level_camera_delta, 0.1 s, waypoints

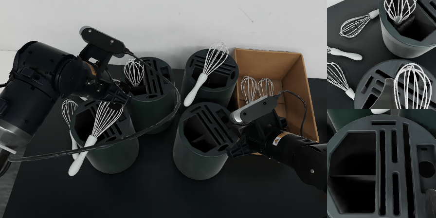R 172 558 245, -32 74 58, 87 0 49, 0. L -117 473 301, 13 90 43, 88 9 -46, 68. Camera 800, 0 88 47, 100 0 0

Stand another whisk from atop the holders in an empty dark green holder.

R500500500500500500500 L494584500479499509501
